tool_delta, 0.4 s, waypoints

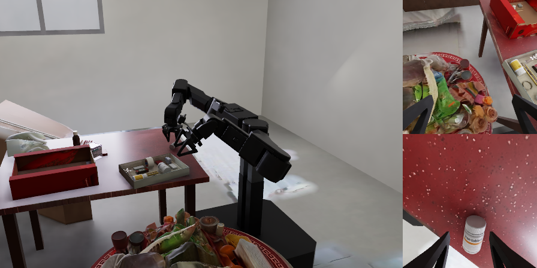R -163 729 1887, 0 100 -1, -94 0 34, 50. L -93 547 1321, -78 61 -16, -20 0 98, 99. Base. Camera 803, 0 34 94, 100 0 0

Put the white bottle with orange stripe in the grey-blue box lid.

R470508504500499517502 L500500500500500500500 B500500500
